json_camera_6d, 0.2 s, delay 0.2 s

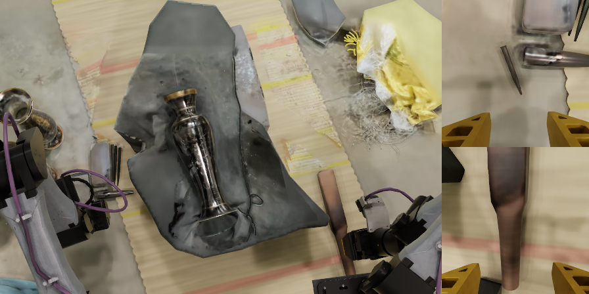R 313 213 1261, -27 16 95, 94 -14 30, 51. L -301 152 1292, -4 -4 100, 98 -21 3, 39. Camera 1357, 0 -24 -97
{"right": {"position": [0.313, 0.213, 1.261], "rotation": [-0.181, -0.978, 0.108, 0.944, -0.142, 0.297], "gripper": 0.051}, "left": {"position": [-0.301, 0.152, 1.292], "rotation": [-0.207, -0.977, -0.043, 0.978, -0.208, 0.030], "gripper": 0.039}}

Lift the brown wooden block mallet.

{"right": {"position": [0.308, 0.223, 1.272], "rotation": [-0.196, -0.973, 0.124, 0.936, -0.148, 0.319], "gripper": 0.050}, "left": {"position": [-0.303, 0.157, 1.307], "rotation": [-0.220, -0.975, -0.025, 0.974, -0.221, 0.046], "gripper": 0.038}}
